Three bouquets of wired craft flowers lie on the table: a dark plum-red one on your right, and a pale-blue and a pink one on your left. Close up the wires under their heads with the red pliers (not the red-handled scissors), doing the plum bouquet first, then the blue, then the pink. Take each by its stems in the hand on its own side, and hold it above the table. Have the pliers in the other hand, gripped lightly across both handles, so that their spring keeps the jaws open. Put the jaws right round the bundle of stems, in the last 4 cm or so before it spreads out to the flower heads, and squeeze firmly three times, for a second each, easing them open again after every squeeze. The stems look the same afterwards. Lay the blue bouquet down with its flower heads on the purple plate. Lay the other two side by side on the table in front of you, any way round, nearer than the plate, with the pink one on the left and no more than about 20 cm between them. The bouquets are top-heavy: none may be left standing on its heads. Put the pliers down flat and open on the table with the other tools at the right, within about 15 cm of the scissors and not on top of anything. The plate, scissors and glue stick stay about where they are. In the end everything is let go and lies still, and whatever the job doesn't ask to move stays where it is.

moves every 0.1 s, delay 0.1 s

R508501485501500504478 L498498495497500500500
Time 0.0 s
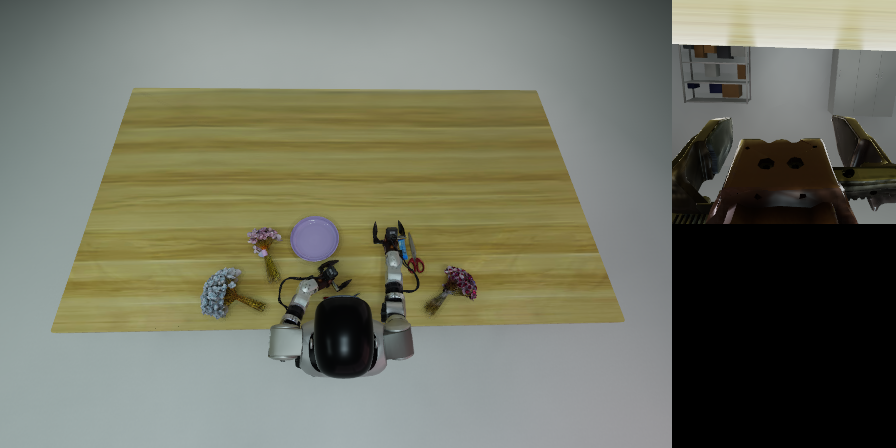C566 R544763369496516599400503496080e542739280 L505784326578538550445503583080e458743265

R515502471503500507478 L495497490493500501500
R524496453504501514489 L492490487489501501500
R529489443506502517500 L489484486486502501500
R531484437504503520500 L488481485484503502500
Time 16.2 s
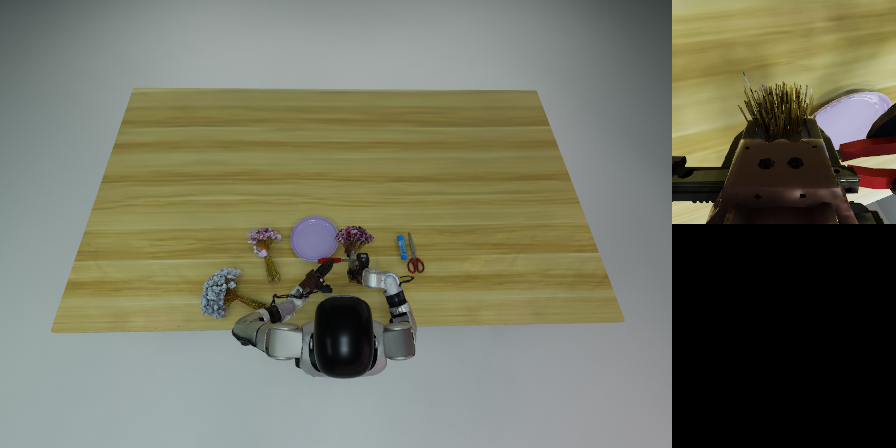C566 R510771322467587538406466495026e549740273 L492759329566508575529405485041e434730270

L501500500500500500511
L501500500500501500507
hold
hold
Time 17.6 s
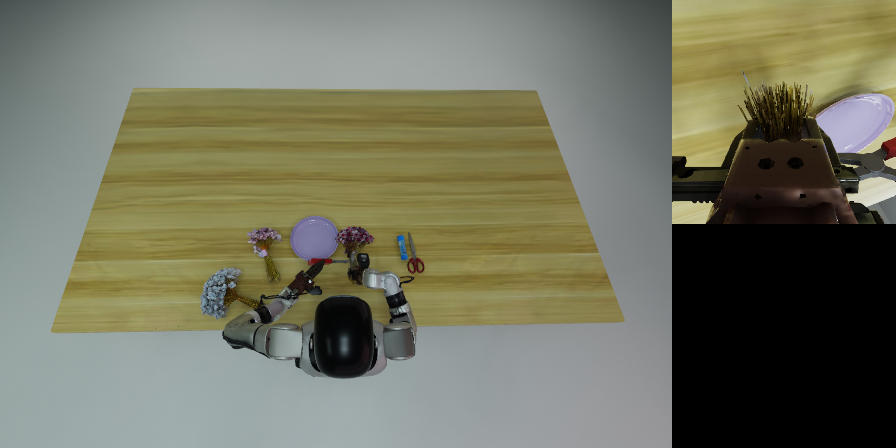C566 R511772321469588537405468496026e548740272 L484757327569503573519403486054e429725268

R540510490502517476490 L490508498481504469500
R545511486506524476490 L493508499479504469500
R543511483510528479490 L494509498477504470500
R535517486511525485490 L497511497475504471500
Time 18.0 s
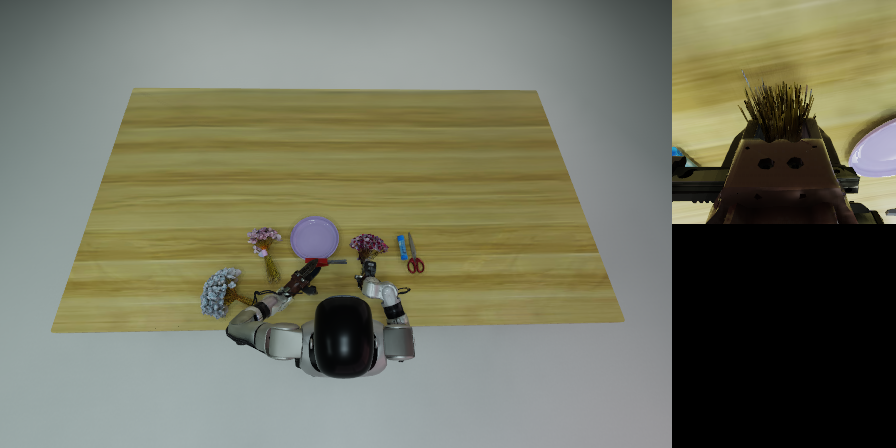C566 R524777316500591541402492517026e546743263 L482758327572491569481402506054e432727271

R526521492511520490490 L498512496474504472500
R514524498508511494490 L500513497472504474500
R507526500504505497490 L500514497471504476500
R502521501 L502514497469503478500
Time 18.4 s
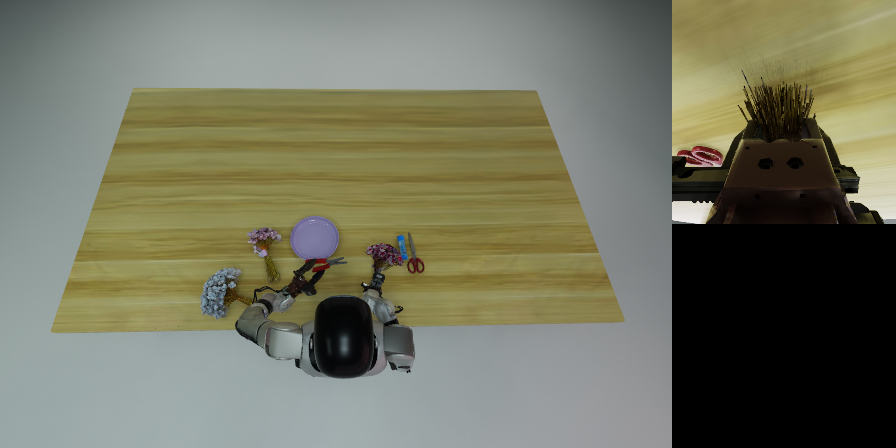C566 R532786313519586548408499538026e545743252 L483762326572487569449424539054e437731275

R501518499 L504514497468503480500
R501510498 L507514498467501483500
R501505498 L510516497466499485500
R500502498500500499533 L514518497464496489500
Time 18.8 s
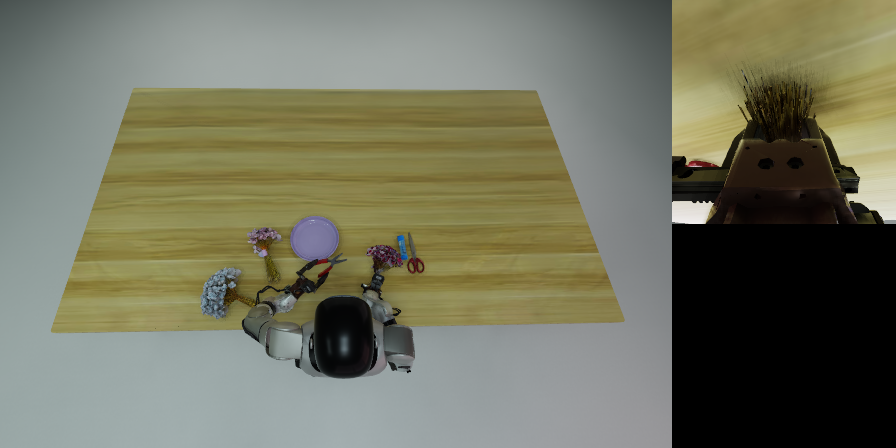C566 R532790313520585548408499539026e544743252 L486766325572496570437452562054e440733275

R500502498500500499533 L517520497463494492500
R501502498500500499526 L521523495463490496500
R500502497500499499506 L525524494464487499500
R500492496503496500500 L526525494466483503500
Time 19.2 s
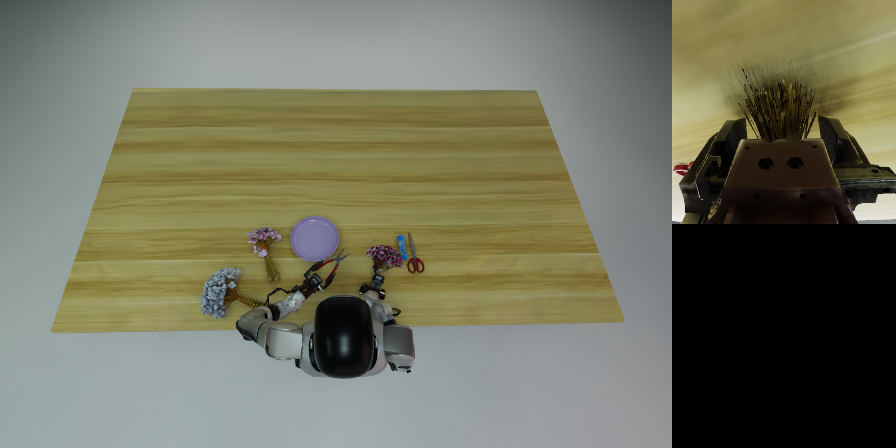C566 R533790313520585549408499539057e545743251 L492771326564519574427486567054e437731274

R500482496507493502500 L526525493468481506500
R500465494514486505500 L527526492472478508500
R498454491518481508500 L524525494475475510500
R498443489521477510500 L521526495480475510500
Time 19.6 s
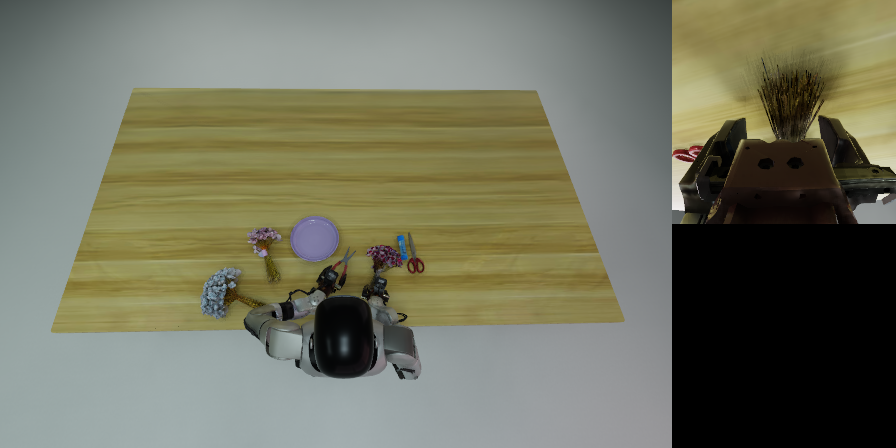C566 R534784309512581558404495528057e551739246 L501778325542549577412502547054e443734277

R498436490523475512500 L517526497484476511500
R504436497517473515500 L510527499490483509500
R509439503511472516500 L507527498494490506500
R510453511500484514500 L503523498497495504500
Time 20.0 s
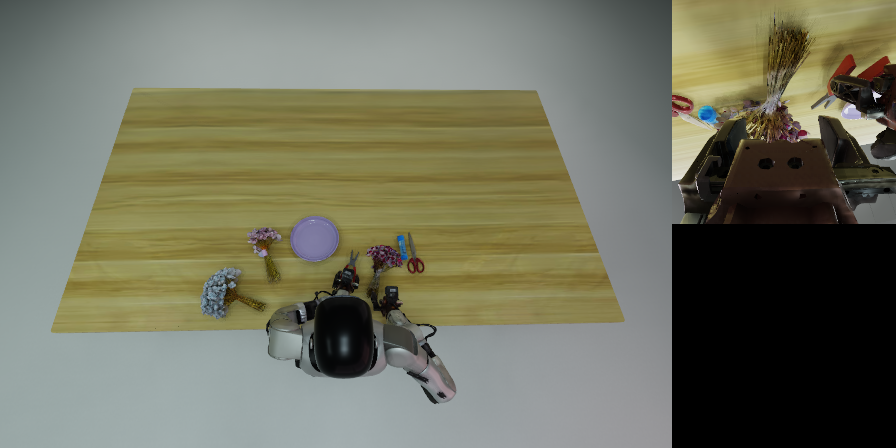C566 R536763304476567570403477489057e568720236 L508788324514566574402498521054e460740278

R511466514491496510500 L505516499
R506481510492501506500 L504509499
R505493502495502503500 L502507496
R504499501 L501506495
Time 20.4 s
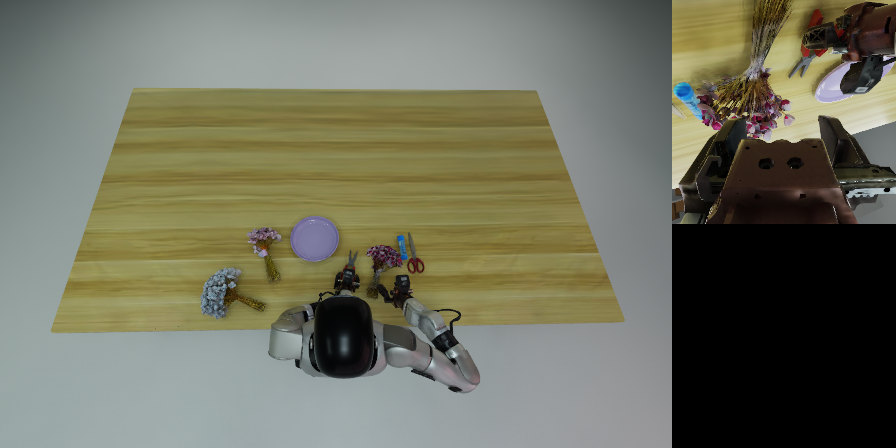C566 R538755308467569564406468486057e575711241 L509790325512565575401498517054e464740277

R504499502 L501506494499503501500
R504500501 L501506494498503501500
R504500501 L501506494498502501500
R503499501 L501506493
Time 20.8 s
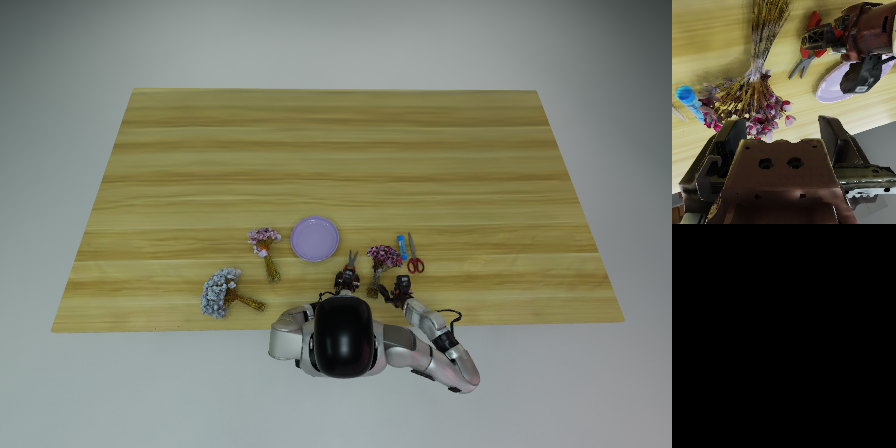C566 R539755307467569564407467487057e575711241 L509790325512565575402498517054e464740277

L501506494
L501506494
L501506494
L501505494
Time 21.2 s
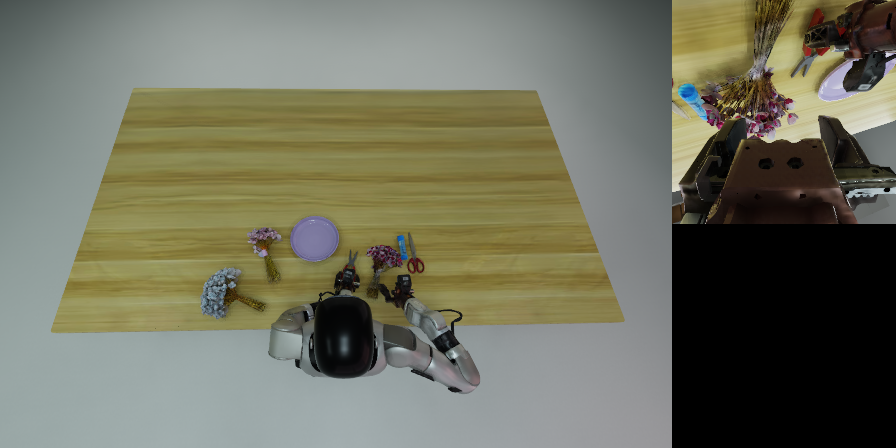C566 R539754308467569565406467488057e575711241 L509790325512565575402498517054e464741277

L501505494498502501527
L501505494498502500527
L500505494498502501514
L503501497
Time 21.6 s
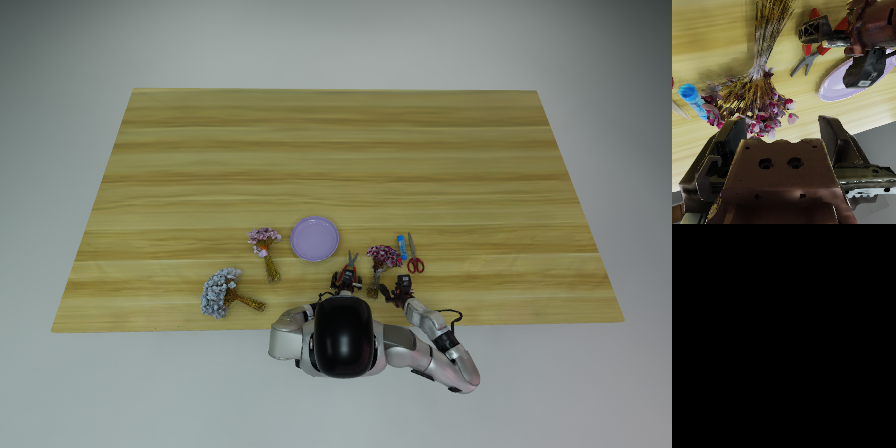C566 R539754308467569565406467488057e575710241 L509791325512566574402497518078e464741277

L503501497
L502500498
L502500499
L502488499
L501477500
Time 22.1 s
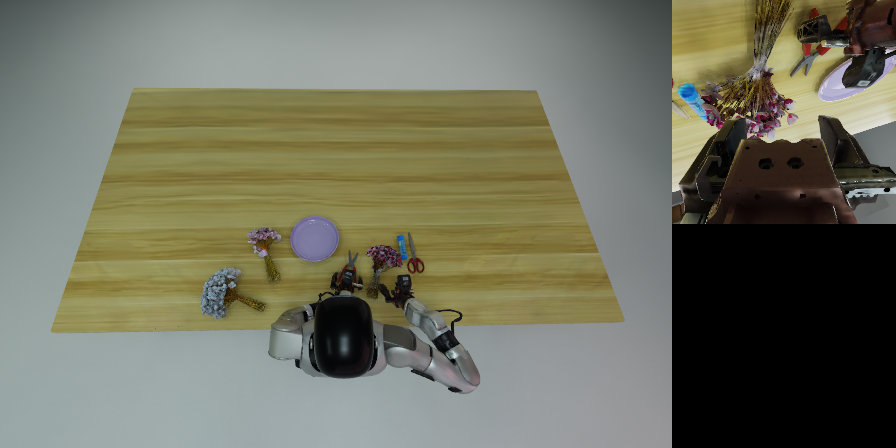C566 R539754308467569565406467488057e575710241 L509791324513567573402497520079e463741277

L493469500500498498500
L484468502501495497500
L465473498498487497500
L452477494495480497500
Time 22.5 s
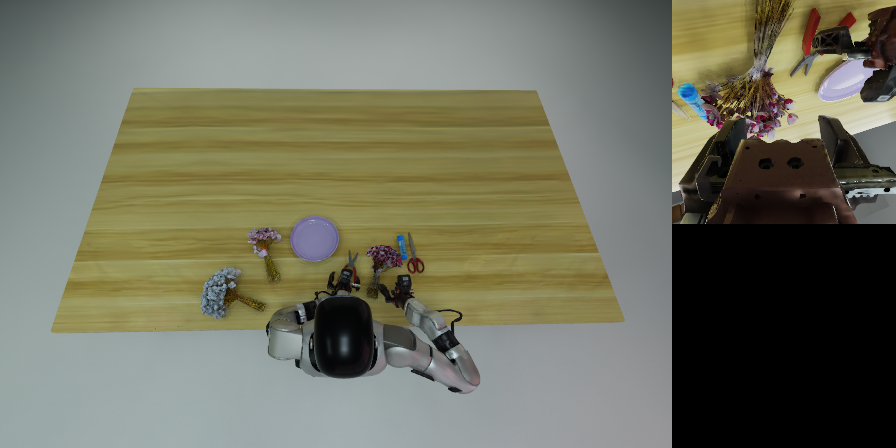C566 R539754308467569565406467488057e575711241 L505784322510568573402496518079e457740276

R494506504498501499522 L441481491493474496500
R487512508496503498522 L436484492494471497500
R477522510491505498512 L434487490495470497479
R472531509487507497500 L433489490496469497479
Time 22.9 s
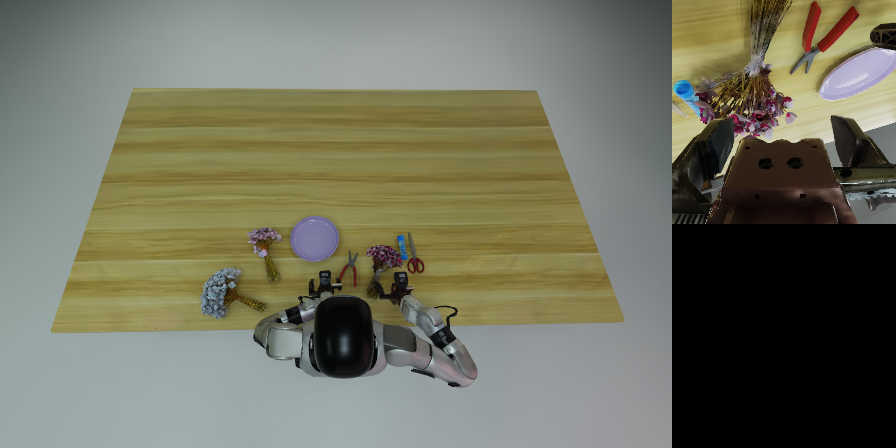C566 R536756311470570565405469490078e575715246 L484780317491575566401497489075e446738269

R469534508485508495500 L432491488497469497488
R469536506484508494500 L432492488497469497500
R470535507484507492500 L431493487498469498500
R471534508485507491500 L432494486499468498500e482483474
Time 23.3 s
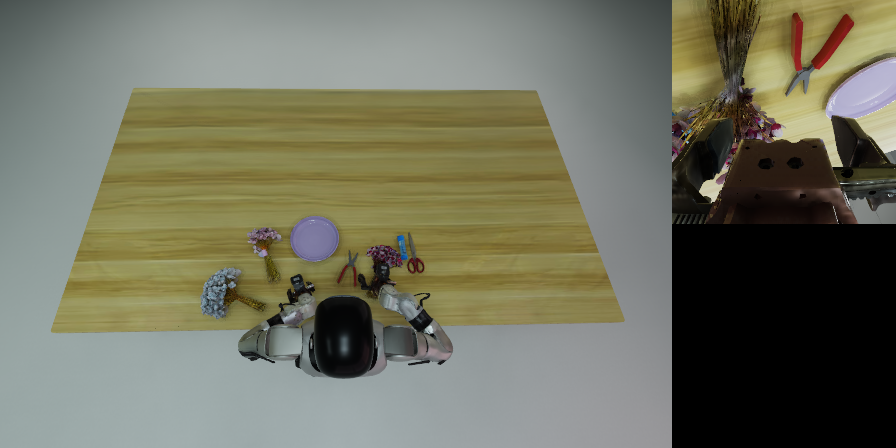C566 R525765317480579558404472504079e567730260 L460779310470580552411496456059e436733260

R472533510488507489500 L432496485500468498500e485482475
R473532512490507487500 L430496485501468498500
R477532516495507485500 L430498485501467498500
R479533516498506483500 L431502482501466498500
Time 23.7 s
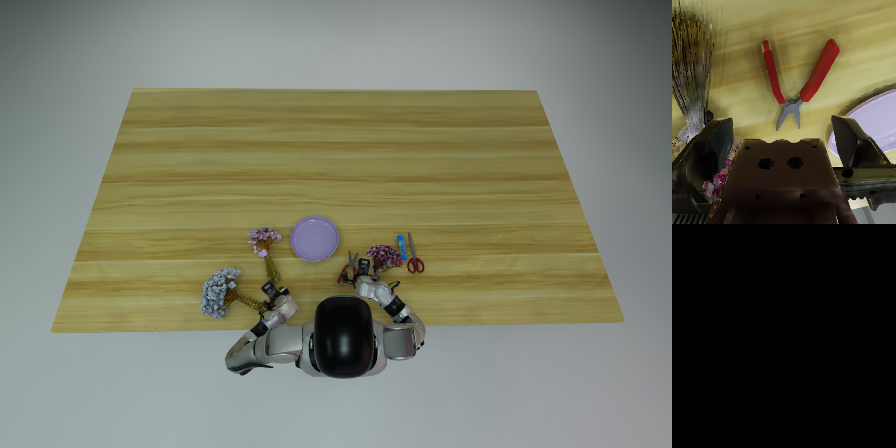C566 R513775321493588547402484515079e552739272 L437780301456583534432494427059e431727251

R488529512502504485500 L446507487502470499500
R495525508504502488500 L459510491503475500500
R499513506504500493500 L476506497503484500500
R496503505503499497500 L485500499502492501500e503504497
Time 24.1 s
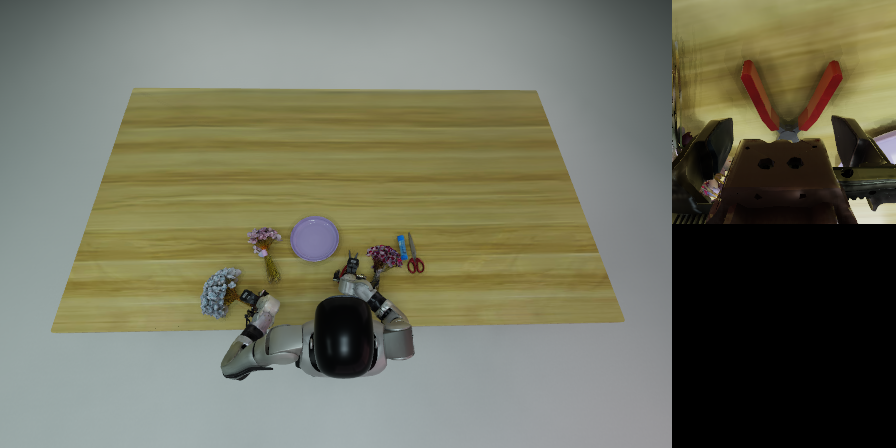C566 R510787324510588546402500521079e542741276 L421784295450585518460496408059e430725248

R496497504503498499500 L491496502502496502500e502502498
R494496504503498500500 L491495503502498503500
R494496504502498500500 L490494503501498503500
R494496503 L491495503501498503500
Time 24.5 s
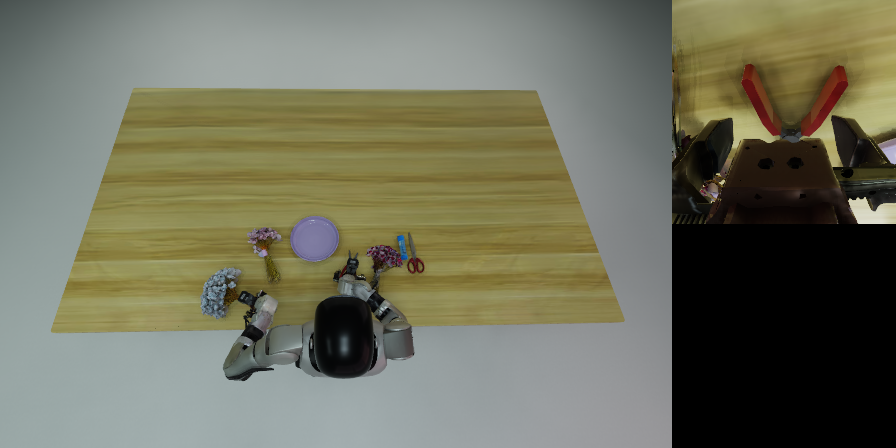C566 R510787325511588547402501521079e541741276 L421784295451585518461497408059e431726247

R496497502 L494496502
R498499501 L496497500
R498499501 L498498501
hold
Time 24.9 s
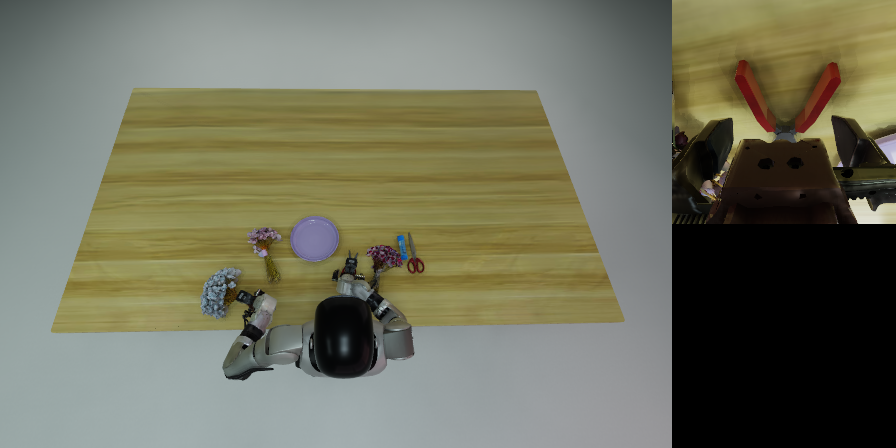C566 R509786325511587548402501520079e541741277 L419784296449584517463497407059e430726248

hold
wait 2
R500504501501502501500 L500505502501500499500
R499508502501503501500 L501510503502499499500
R500508501 L501511502
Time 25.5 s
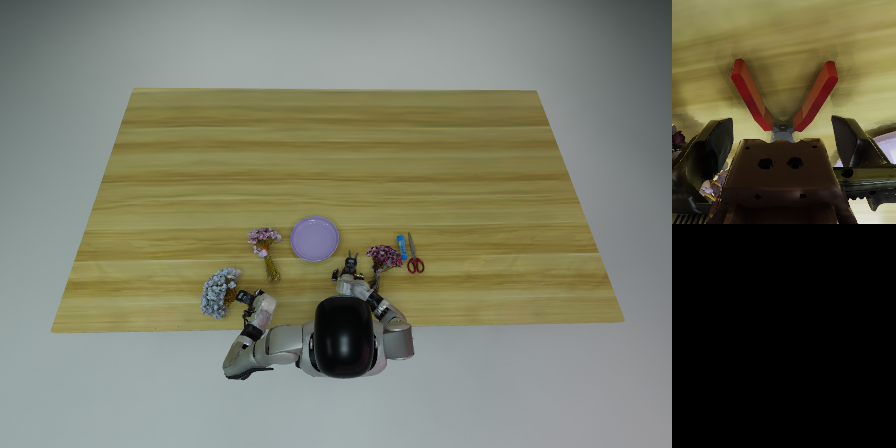C566 R509787326510587548402500521079e540741277 L419784296449584518464497407059e430726248

R501509500 L501511500
R501508500500502500500 L501510499
R501509499 L502511499e509509498
R501508499 L502510499e509509497
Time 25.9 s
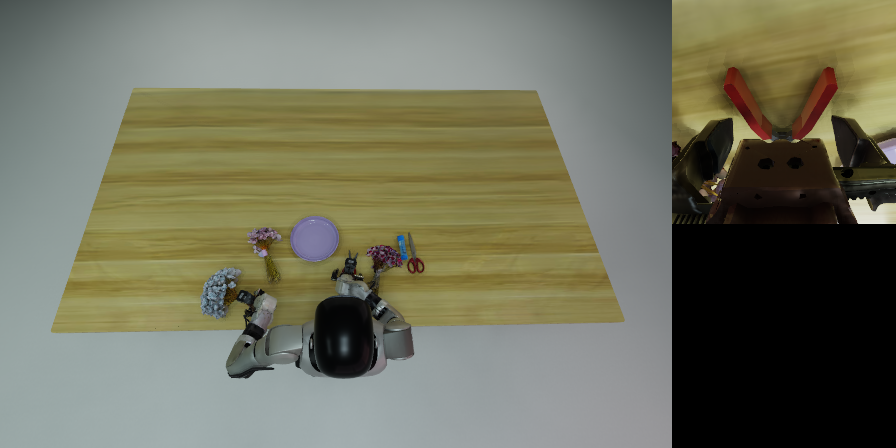C566 R509790326511587549403499523079e539741276 L419788297449584518464498407059e432728249

R501508499 L501509500
R500508499 L499508499
R501506498 L501508499
R501504498499500500472 L502505499500500499460
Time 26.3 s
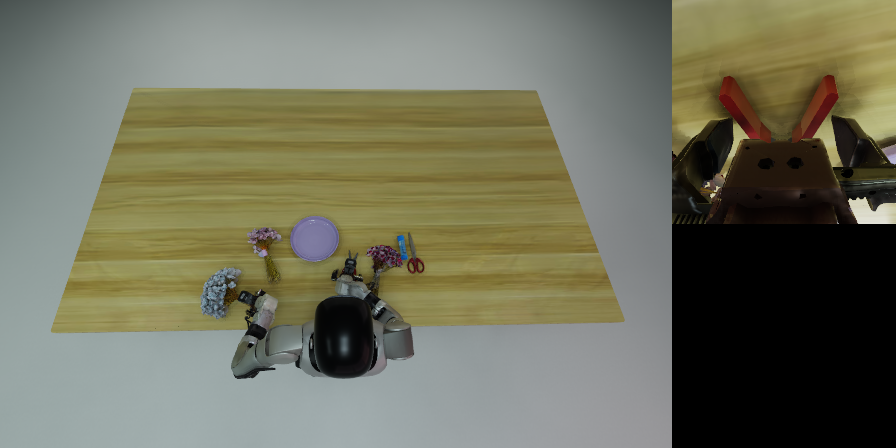C566 R509791326511586549403499524079e538741276 L419790297448584518465498406059e434730248

R502504497499500499472 L503504499500500499460
R503504497499501499485 L503503499500500499460
R503504497 L503503499500500499475
R504504497 L503503499500501499487
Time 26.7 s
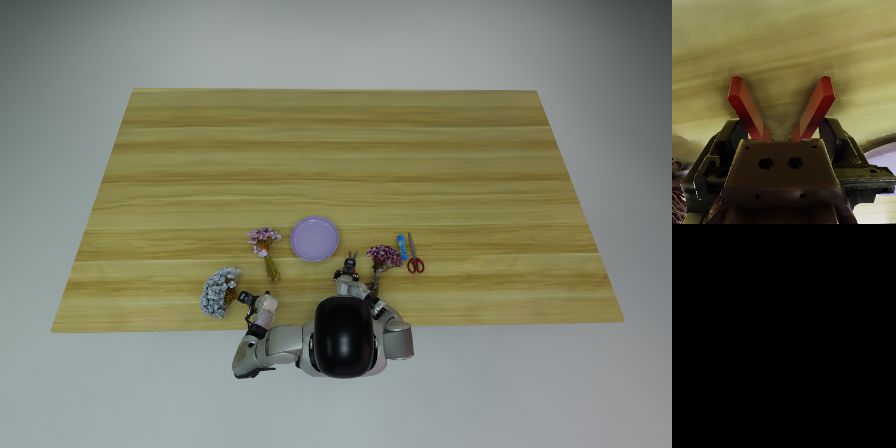C566 R508791327510586550403498524055e538741276 L419790297448584518465499406012e435731248

R503503497 L503502499500501499489
R503503497498500499506 L502502499499501499489
R503503497 L502501499499500499489
R503503497 L502501499
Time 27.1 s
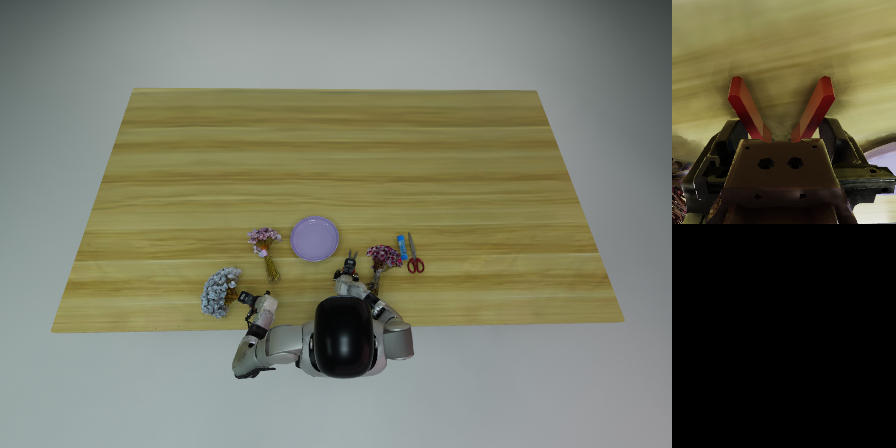C566 R508791327510586550403498524055e538741276 L419790297448584519465499406012e435731248

R503503498
R502503497
R502503497
R502502498
R503503497
R503503497
R502502498
R503493498 L501494501
R503484498 L501489501
R503469500502494499500 L503481501501501501490
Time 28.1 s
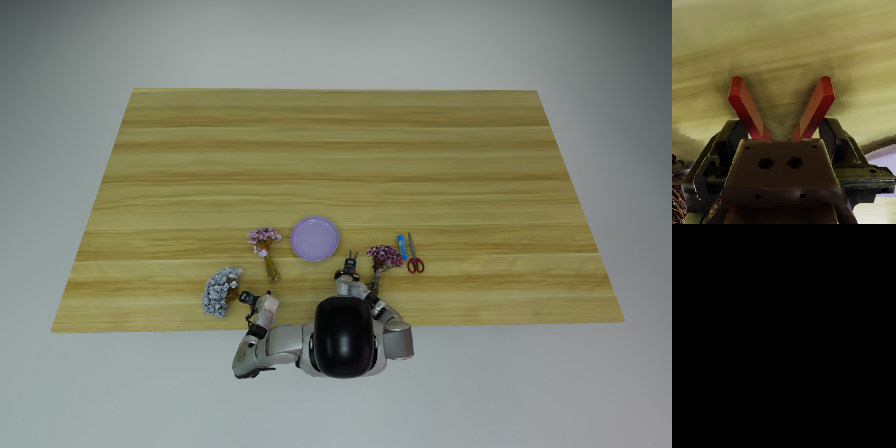C566 R509791326512587548403500524055e539741276 L421790297450585518464499407012e434730248

R500456505507487500500 L503475501
R500459506513477497500 L509470503504504503490
R497466507517469496500 L513468505505507504490
R495474506521466493500 L518467508507512506490
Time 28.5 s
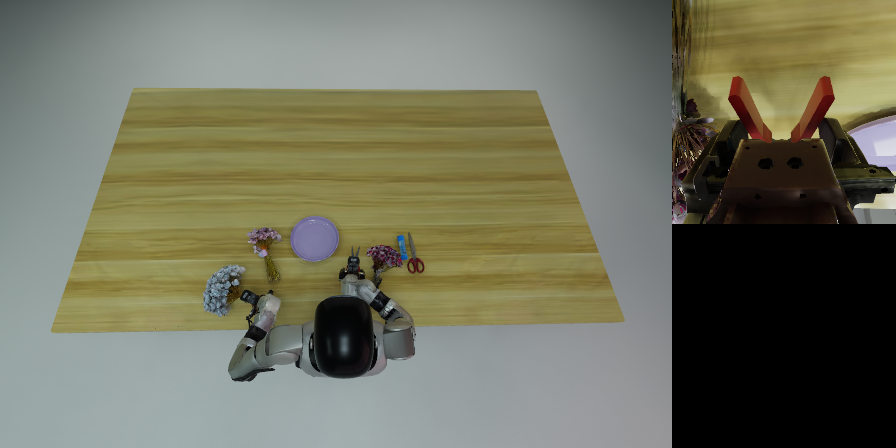C566 R512780327507582557400504507055e547739276 L424783297450584521461500408012e433728246

R494477506524466492500 L523468509508516506490
R493478506527468491500 L528472509508518506490
R494480505528470490500 L530475510507519506490e502501495
R493480506530472489500 L531479511506520506490
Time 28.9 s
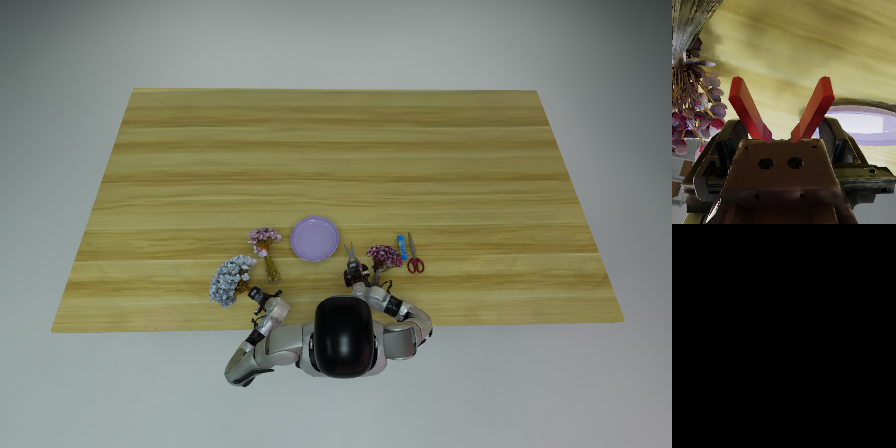C566 R513774328489564576407520470055e558735275 L433773300451579537444504417012e432726244

R493480506532474488500 L532482511505521506490
R492481505533476487500 L533485512503522505490
R494482505533478485500 L534488513502522503490
R494482504533480482500 L535492512501522502490
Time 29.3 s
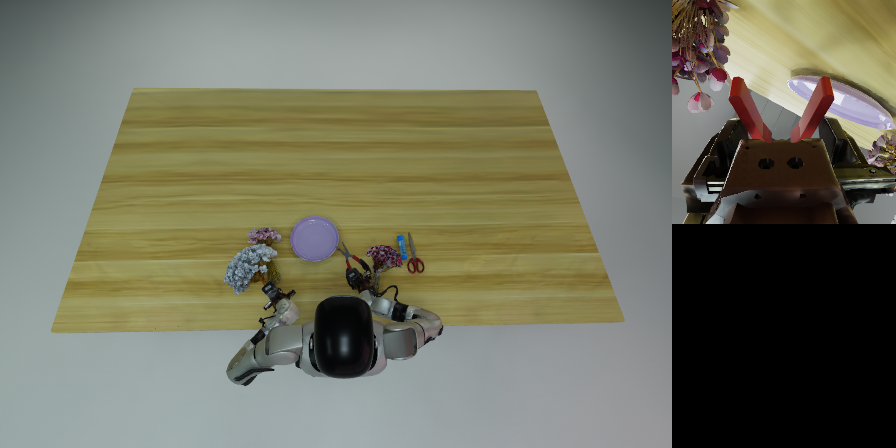C566 R512769330470534589427552456055e563731274 L446766305461574554423506437012e433728247

R495481504533482480500 L535495512499521500490
R496481504533484478500 L536498513498521499490
R496482504532486476500 L537501513496520496490e505509519
R496483503530488473500 L537505512495520494490e506508520
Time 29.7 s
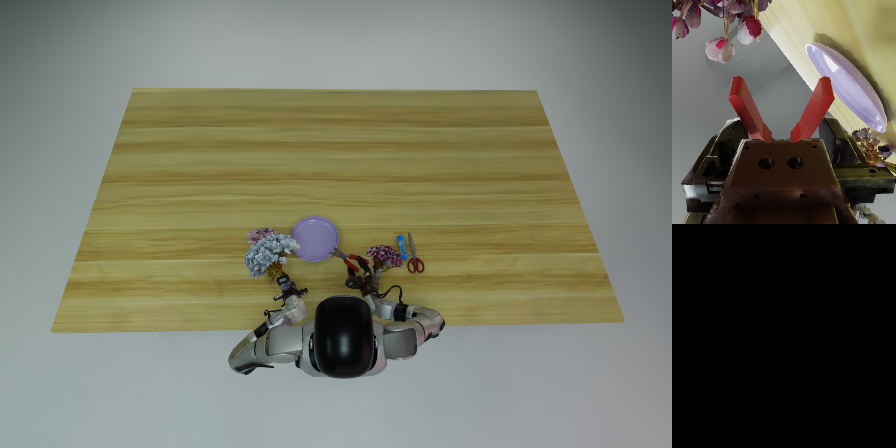C566 R511765331459512590449579467055e563730276 L457764310474574562411506456012e433730253

R497483503529489471500 L535506513494519493490
R497482503527490469500 L534506515494517492490
R498482504526492468500e503493506 L537507514493516490490
R497480503524493466500e505490506 L538507514492515489490
